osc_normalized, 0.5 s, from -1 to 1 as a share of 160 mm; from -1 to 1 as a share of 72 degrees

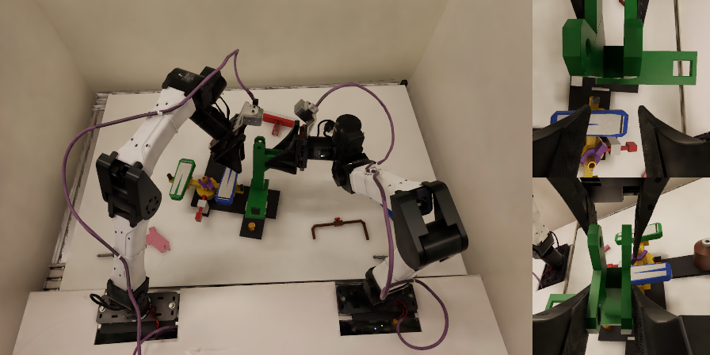R 306 -45 232, 11 99 -1, 93 -11 -35, 34. L 309 30 216, -31 -68 -66, -94 12 32, 49. Camera -169 -24 945, 51 -1 -86, -4 -100 -1

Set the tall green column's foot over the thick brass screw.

[-0.015, -0.006, 0.010, 0.001, -0.006, 0.005, 0.50, 0.000, -0.002, 0.002, 0.000, 0.000, 0.000, -0.20]
